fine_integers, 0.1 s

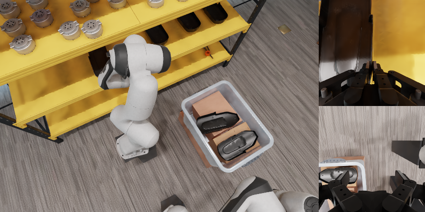R 330 -258 303, 0 -2 -100, -100 0 0, 85. L 38 773 104, -14 60 -79, 98 -4 -21, 5. Camera 4 -4 1167, 16 33 -93, 90 -44 0
32991,-25782,30281,22123,-22119,240,8496,3846,77344,10446,-18790,-16850,-4185,488

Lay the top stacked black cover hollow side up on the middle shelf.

32990,-25782,30281,22123,-22118,240,8497,167,78168,9885,-18519,-17213,-4043,45
